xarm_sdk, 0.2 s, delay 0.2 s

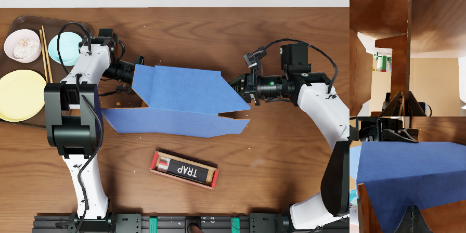R 346 -76 189, 12 92 -36, 2 -37 -93, 0. L 400 96 116, -7 -87 -49, 100 -9 2, 3. Camera 18 52 908, 33 1 -94, 0 -100 -1
right.set_servo_cartesian([346.4, -76.0, 189.4, -111.3, -3.6, -5.8])
right.set_gripper_position(0)
left.set_servo_cartesian([400.0, 96.0, 116.2, 177.4, 60.7, 82.5])
left.set_gripper_position(31)

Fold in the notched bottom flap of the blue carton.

right.set_servo_cartesian([292.0, -114.9, 171.6, -111.5, 1.7, -5.7])
left.set_servo_cartesian([394.8, 103.4, 88.2, 181.6, 54.9, 84.8])
left.set_gripper_position(0)
